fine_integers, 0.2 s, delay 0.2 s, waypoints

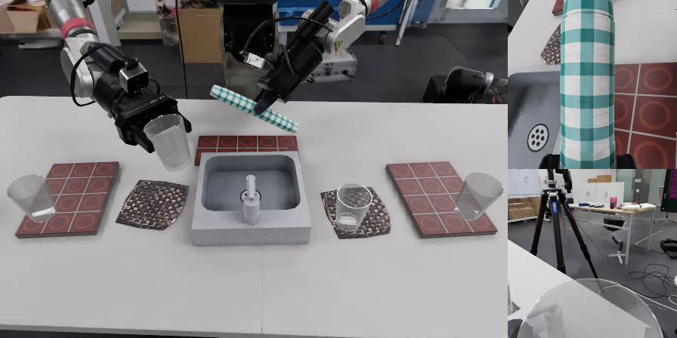R 340 -132 223, 71 70 -5, 70 -71 -3, 66. L 116 28 135, 48 -66 -58, -87 -26 -42, 32. Camera 811 32 600, -72 -1 -69, -2 100 0
34033,-13193,22287,-18199,-7107,-17008,6621,11613,2800,13514,19404,-17891,13357,3182

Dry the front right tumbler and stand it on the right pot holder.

34227,-18926,14950,-21116,-7131,-16181,2540,11603,2777,13514,19408,-17895,13336,0
